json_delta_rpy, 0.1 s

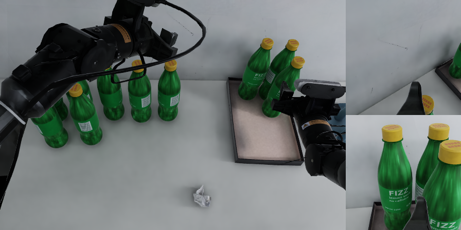R 429 -344 200, 96 -11 -24, -11 -99 0, 55. L 446 -18 346, 72 -50 -47, -58 -82 0, 53. Camera 2 -8 721, 56 -6 -83, -4 -100 5

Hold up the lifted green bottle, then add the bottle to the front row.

{"right": {"position": {"x": 0.1, "y": 0.8, "z": -0.2}, "rotation": {"roll": 0.3, "pitch": 0.1, "yaw": 0.1}, "grip": 0.53}, "left": {"position": {"x": 1.0, "y": -0.4, "z": 9.9}, "rotation": {"roll": -0.9, "pitch": -1.3, "yaw": 0.0}, "grip": 0.52}}
